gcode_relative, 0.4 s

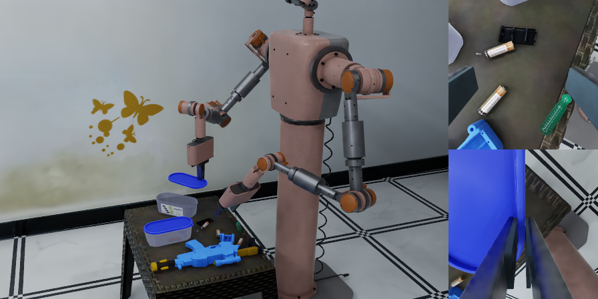R 386 -146 124, 0 0 -100, -81 -59 0, 6. L 368 101 79, 31 -50 -81, -90 -42 -8, 78. Camera 934 1684 941, -32 -88 -34, -94 34 0

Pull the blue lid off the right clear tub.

T1 G91 G1 X0.0 Y0.0 Z0.0 A0.0 B0.0 C0.0 S0.0
T2 G91 G1 X-29.7 Y49.2 Z7.4 A4.0 B2.3 C-7.6 S78.0
